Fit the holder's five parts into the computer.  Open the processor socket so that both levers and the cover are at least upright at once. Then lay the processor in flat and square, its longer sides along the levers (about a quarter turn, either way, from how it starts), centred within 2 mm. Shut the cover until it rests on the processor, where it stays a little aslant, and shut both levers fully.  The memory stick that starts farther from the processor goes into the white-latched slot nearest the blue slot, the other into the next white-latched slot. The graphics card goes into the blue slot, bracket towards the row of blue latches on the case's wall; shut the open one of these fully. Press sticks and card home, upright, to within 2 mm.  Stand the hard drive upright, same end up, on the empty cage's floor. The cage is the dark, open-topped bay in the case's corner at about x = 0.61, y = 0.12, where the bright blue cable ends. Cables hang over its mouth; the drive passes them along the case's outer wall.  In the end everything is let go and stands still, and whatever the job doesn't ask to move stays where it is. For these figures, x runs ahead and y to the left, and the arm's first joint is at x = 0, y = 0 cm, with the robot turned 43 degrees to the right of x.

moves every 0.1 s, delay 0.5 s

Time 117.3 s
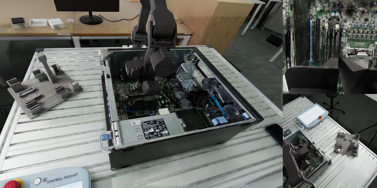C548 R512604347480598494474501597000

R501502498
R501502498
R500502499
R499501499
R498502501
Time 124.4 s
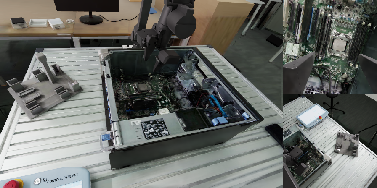C548 R519580358482598491458500591069

done
